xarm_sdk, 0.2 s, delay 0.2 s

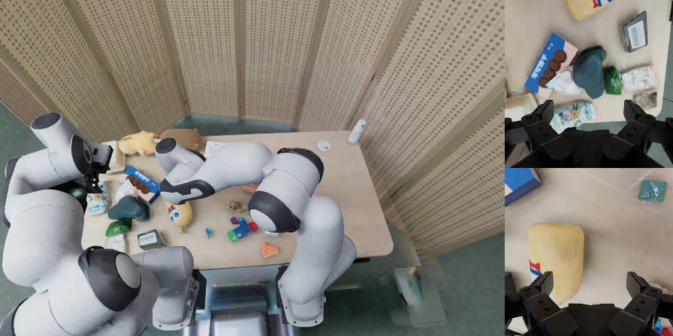R 350 215 150, 0 0 -100, 44 -90 0, 85. L 318 477 317, 1 3 -100, -100 2 -1, 85. Camera -150 -40 1165, 51 -2 -86, -2 -100 1
right.set_servo_cartesian([350.1, 214.6, 150.2, 179.9, 0.3, 26.4])
right.set_gripper_position(850)
left.set_servo_cartesian([318.4, 476.6, 317.2, -179.2, 1.5, -91.3])
left.set_gripper_position(850)

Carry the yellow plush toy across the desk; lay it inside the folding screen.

right.set_servo_cartesian([310.1, 265.9, 112.7, 179.8, 0.1, 23.2])
left.set_servo_cartesian([318.1, 476.3, 316.7, -179.3, 1.5, -91.2])
